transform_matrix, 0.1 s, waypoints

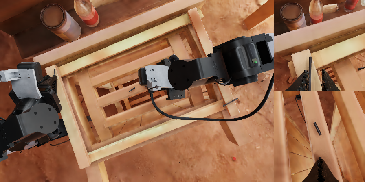R 34 -38 286, 11 67 -74, 98 -19 -3, 3. L 131 213 331, 66 -28 -70, -33 -94 6, 18. Camera 0 3 811, 6 0 -100, -32 -95 -2
right matrix: 0.166 0.980 0.107 0.034 0.719 -0.194 0.667 -0.038 0.675 -0.034 -0.737 0.286; gripper: 0.003
left matrix: 0.672 -0.334 0.662 0.131 -0.195 -0.941 -0.277 0.213 0.715 0.057 -0.697 0.331; gripper: 0.018

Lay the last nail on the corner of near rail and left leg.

right matrix: 0.171 0.978 0.119 0.036 0.761 -0.207 0.615 -0.036 0.626 -0.014 -0.779 0.267; gripper: 0.000
left matrix: 0.642 -0.503 0.579 0.114 -0.240 -0.849 -0.471 0.174 0.728 0.164 -0.665 0.361; gripper: 0.022
